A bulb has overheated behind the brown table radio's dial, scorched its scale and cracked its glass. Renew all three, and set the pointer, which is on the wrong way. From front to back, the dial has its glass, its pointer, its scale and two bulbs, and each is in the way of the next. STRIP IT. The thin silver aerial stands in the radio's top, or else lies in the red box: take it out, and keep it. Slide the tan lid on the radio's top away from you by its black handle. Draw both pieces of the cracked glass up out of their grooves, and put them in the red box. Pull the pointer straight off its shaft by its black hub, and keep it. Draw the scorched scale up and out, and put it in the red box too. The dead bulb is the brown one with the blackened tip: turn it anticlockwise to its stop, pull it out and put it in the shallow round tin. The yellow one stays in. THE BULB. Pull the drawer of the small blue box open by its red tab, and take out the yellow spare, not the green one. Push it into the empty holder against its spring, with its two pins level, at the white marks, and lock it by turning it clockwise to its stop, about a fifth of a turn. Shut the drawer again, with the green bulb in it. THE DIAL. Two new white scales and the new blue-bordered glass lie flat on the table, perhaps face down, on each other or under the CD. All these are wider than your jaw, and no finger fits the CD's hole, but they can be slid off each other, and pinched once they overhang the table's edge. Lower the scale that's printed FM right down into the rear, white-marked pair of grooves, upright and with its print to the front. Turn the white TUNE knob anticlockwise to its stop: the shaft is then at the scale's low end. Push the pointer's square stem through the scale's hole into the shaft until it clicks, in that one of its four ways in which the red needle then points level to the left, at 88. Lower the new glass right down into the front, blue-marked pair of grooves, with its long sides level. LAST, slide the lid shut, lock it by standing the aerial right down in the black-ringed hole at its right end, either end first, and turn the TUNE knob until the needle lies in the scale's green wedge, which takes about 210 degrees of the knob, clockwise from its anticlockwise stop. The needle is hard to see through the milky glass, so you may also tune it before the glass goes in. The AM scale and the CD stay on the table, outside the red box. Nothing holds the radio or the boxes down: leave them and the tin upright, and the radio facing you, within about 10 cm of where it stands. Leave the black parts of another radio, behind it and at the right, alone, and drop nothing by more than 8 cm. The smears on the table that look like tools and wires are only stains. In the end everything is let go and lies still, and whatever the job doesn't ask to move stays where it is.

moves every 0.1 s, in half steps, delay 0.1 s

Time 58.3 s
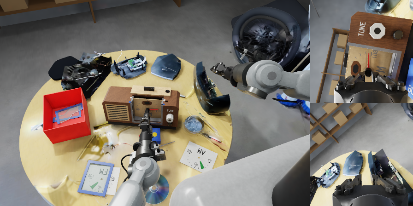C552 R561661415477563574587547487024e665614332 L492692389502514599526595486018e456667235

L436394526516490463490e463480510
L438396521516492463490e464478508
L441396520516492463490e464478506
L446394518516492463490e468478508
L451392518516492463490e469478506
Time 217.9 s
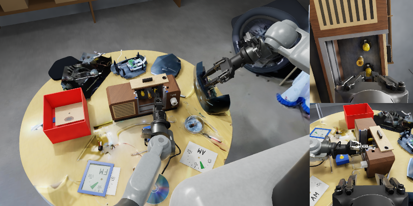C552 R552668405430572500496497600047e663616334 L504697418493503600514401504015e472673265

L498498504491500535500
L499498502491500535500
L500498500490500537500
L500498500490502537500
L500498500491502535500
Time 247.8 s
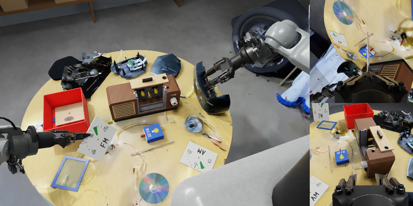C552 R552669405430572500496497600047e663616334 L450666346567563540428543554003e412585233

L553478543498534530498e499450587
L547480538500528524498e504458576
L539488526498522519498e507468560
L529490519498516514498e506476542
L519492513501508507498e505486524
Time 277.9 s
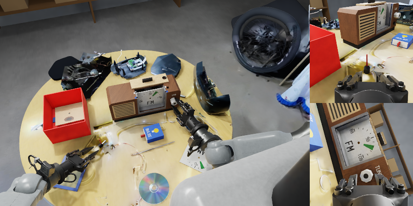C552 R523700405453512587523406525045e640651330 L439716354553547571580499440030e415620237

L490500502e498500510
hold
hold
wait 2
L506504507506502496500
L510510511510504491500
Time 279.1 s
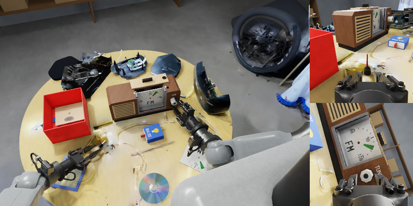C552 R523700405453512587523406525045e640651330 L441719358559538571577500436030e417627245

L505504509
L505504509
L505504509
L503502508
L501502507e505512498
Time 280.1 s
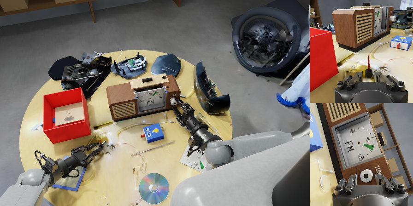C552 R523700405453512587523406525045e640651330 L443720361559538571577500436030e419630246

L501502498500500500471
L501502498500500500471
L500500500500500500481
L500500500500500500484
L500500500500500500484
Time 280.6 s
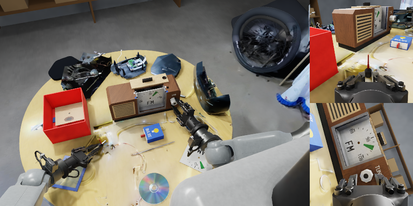C552 R523700405453512587523406525045e640651330 L443720361559538571577500436017e418629245

L500500500500500500484
L500492500
L500484500
L500478500
L498474504
L498482504
L498490504
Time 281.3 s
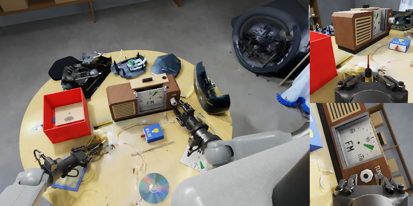C552 R523700405453512587523406525045e640651330 L444717360559538571577499436017e418628244

L499496502
L497496503
L497498503
L497498503
L497498501
L497498501
L497498503
L497498503
L497498501
L499496502
L499496502
L497498501
L497498503
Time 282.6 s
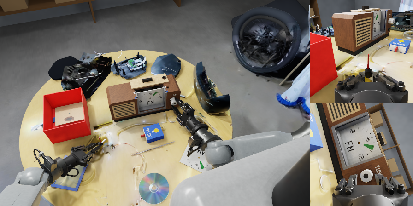C552 R523700405453512587523406525045e640651330 L444716360559538571577499436017e418629244

L497498503
L510494511502498496490e503506503
L546484535504492482490e509522508
L594468565508482462490e522546514
L634458583507476444490e537568516
L650450586505470430490e551584514
L646444581498464420490e565592507
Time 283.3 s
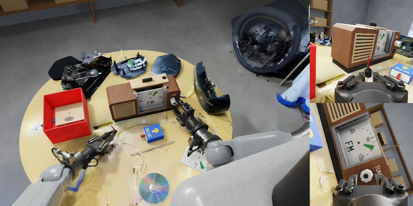C552 R523700405453512587523406525045e640651330 L466708377554513583582472451017e426640246

L634450568490464415490e575592498
L616454555487464411490e583590491
L596466540481466413490e588582484
L579482524478472420490e585570476
L560488513480478430490e576554477
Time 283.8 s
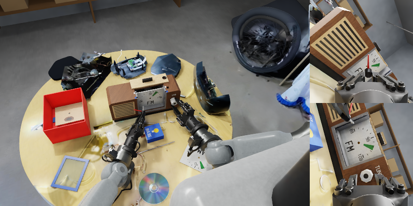C552 R523700405453512587523406525045e640651330 L493699391526495597547413483017e444660245

L542494508484484447490e559538480
L523496502490490469490e537522486
L506496501497496488490e514508493
hold
hold
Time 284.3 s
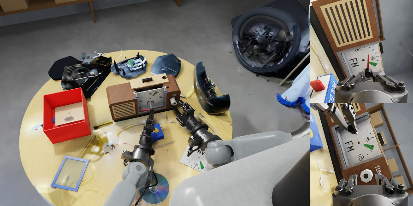C552 R523700405453512587523406525045e640651330 L499698391517497598524403493017e455668243

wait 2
L498504523493498486490e517510512
L501512562484494462490e546526534
L505508568484494458490e553528539
L501500538492496479490e529514524
L493502510
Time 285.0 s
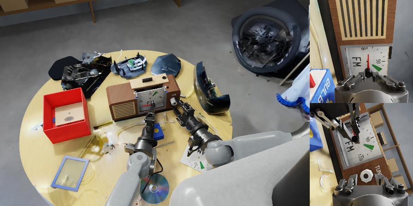C552 R523700405453512587523406525045e640651330 L500700401515503599501400503017e461671246

L497502501
L497502501
hold
R500500500479504537500
R500500500460510572500
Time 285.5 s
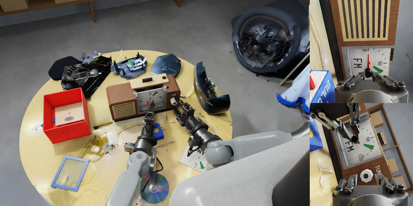C552 R522700405452512587533411531045e640651329 L500701401514504599502400504017e462671247

R505500502475510548460
R504502500494504513460
R502502501500500500466
R502504501498500499470
R502504501498500499470
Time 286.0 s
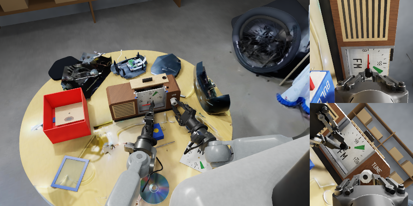C552 R523700405453512587552424538031e641654326 L500701401514504599502400503017e462671247

R502502501498500499470
hold
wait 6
L498500504500498500490
L499500508501496498490
L500498511
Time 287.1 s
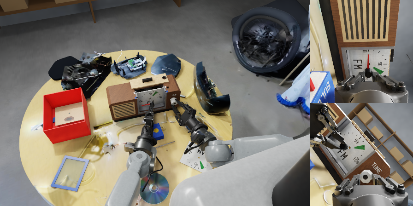C552 R523700405453512587552424539031e641654326 L500701402513504599501400504018e462671248

L496498514
L494498515
L496498514
L496500514
L496500514
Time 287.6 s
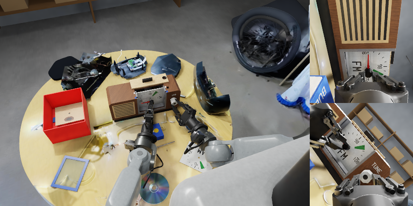C552 R523700405453512587552424539031e641654326 L499700405512503599501400503018e463672250

L497502512
L498502510
L499502508
L499502508
L498502510
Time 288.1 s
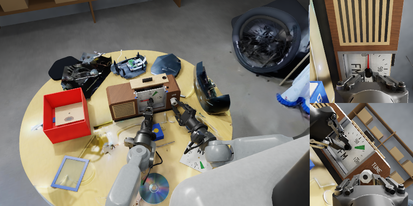C552 R523700405453512587552424539031e641654326 L498700408512503599501400503018e463672252

L499502508
L498502504
hold
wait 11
L498500504498498499518
L498500504498498499518
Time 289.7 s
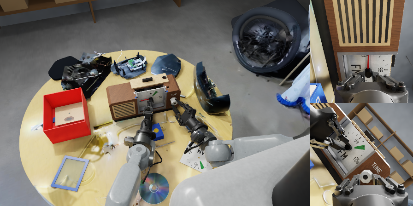C552 R523700405453512587552424539031e641654326 L498701409512503599501400503019e464672253

L499500502500500500515
hold
hold
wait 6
L499500493497500503500e492498494
L496498474489502510500e471488476
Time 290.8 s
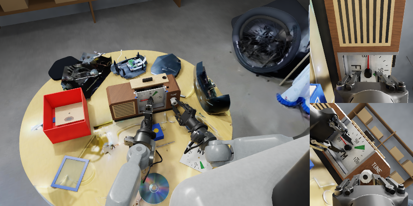C552 R523700405453512587552424539031e641654326 L497701409512504599501400504034e461671251

L499494447480502520500e445476456
L503488423476504524500e431466443
L513480410477504523500e432460442
L514478412479504517500e441460450
L519482436486504507500e463472466
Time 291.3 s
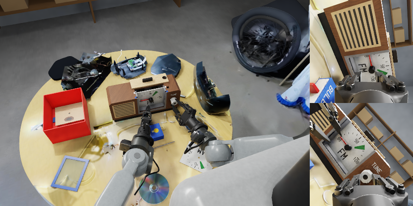C552 R523700405453512587552424539031e641654326 L496700391510527596521405525034e449664243

L512488473e485488485
L508498492
L504504495
L502504496
L502504496
L502504496
L502504496
L502504496
L502504496
hold
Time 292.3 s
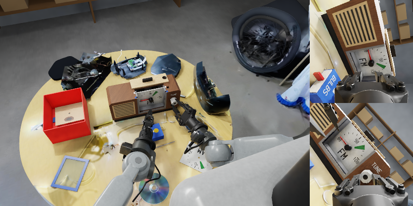C552 R523700405453512587552424539031e641654326 L497698388511529595522406526034e446662239

hold
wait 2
L493504497500500504500e497498497
L464514487501498512500e490490483
L425528471500496520500e480480465
L387540455499496532500e469466447
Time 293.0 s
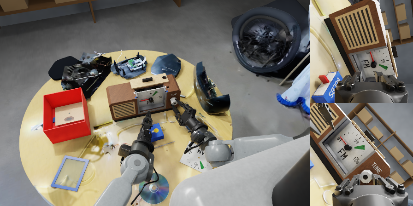C552 R523700405453512587552424539031e641654326 L490701385507530595528408527034e443658235

L359546438499500543500e461452435
L341550419495504550500e453436427
L326546404494508559500e448418425
L325536390491516566500e444402428
L329530381484524572500e445384436
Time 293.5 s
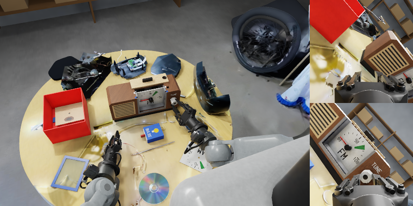C552 R523700405453512587552424539031e641654326 L451711363499534594570433525034e431640219

L338518381480534574500e445370452
L355506384476544575500e445360471
L369502390469554576500e448352495
L387496400463562573500e453350523
L398494414459568569500e459352550
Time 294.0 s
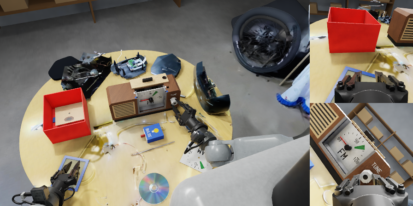C552 R523700405453512587552424539031e641654326 L416713334508557582600497492034e418606215

L411494428455572568500e466362577
L417490441452574564500e476374594
L437494464449582561500e480384629
L449492493452580555500e490410642
L464502502455572548500e503440637
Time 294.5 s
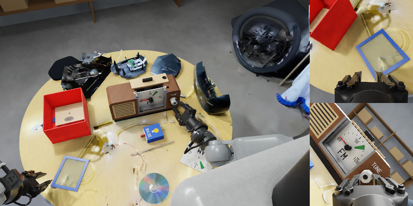C552 R523700405453512587552424539031e641654326 L399712321510591541561527425034e413577239

L477504523459570543500e512460636
L489506539463566539500e518478633
L502512549468560534500e522494623
L512514553475552528500e526504610
L519516550479544523500e527510593
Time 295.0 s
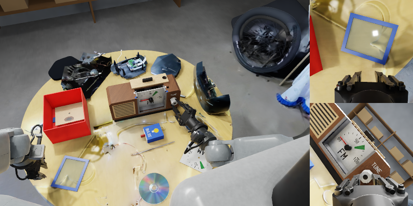C552 R523700405453512587552424539031e641654326 L397714330491599509502509400034e416569269

L520514544486536518500e523514571
L521512537491526511500e518512549
L511508520494514508500e511508529
L504502511498504504500e503504512
hold
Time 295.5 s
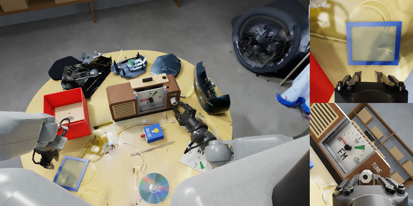C552 R523700405453512587552424539031e641654326 L401717336483598503481500402034e420571283

hold
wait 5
R500502500500500500504
R499502502
R499502502483504534500
R499502502464510567500
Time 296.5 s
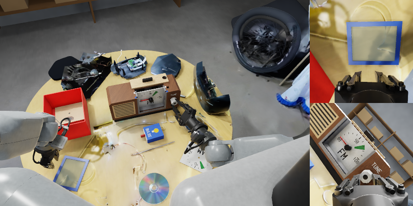C552 R523700405452512587559431542031e641655324 L401717337483598503482500402034e421571283

R501502503455512577500
R499502502455512578500
R499500502456512579500
R497500501456512579500
R497500501456512579500
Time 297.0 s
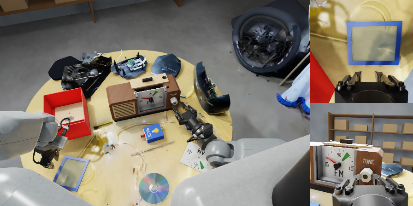C552 R523700405452512587588508547031e642659316 L401717337483598503482500402034e421571283

R497496501456512579500
R499494502457512577500
R499494502457512577500
R501494503458514580500e482540418
R502492505458514580500e471548398
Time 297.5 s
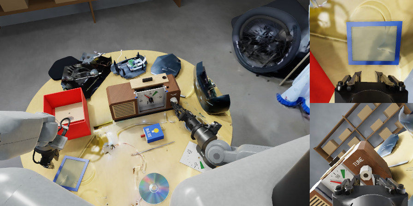C552 R522701405451513586559578522029e641663307 L401717337483598503482500402034e421571283

R505494504475512548500
R507494505494506515500
R505494504499502502516
R504494506500502500516
R504492506502502501512
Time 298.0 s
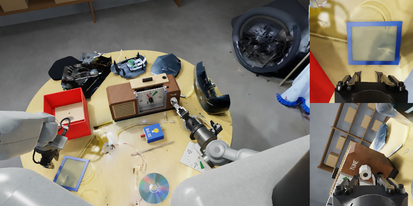C552 R523702404451514586542590509041e638668297 L401717337483598503482500402034e421571283

R503488508
R501490507
R501490507
R501490507
R501488507524496460500
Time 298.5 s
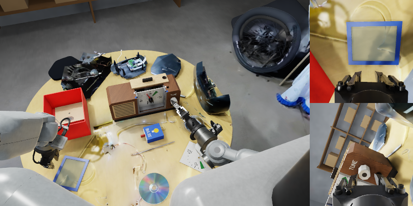C552 R523702404451514586542590509043e639667298 L401717337483598503482500402034e421571283

R501488507546490420500
R499484508556486407500e511480549
R498482510556484407500e507484538
R500488509553486410500
R502486510554486408500
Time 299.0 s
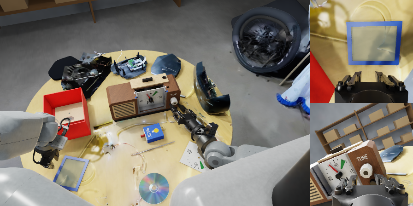C552 R523702404452514587587519545043e641663308 L401717337483598503482500402034e421571283

R500484509556486407500
R498484510555486409500
R496484509555486409500
R496482509555486409500
R497484507554486408500
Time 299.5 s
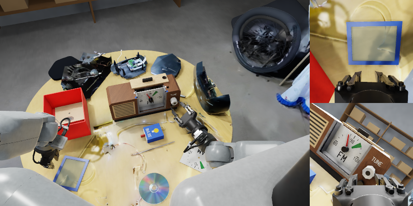C552 R524702404453514587555427541043e641658319 L401717337483598503482500402034e421571283

R494484508554484408500
R490484507531490450494
R489486504509496489494
R494490504502498501488
R495492502501498503488
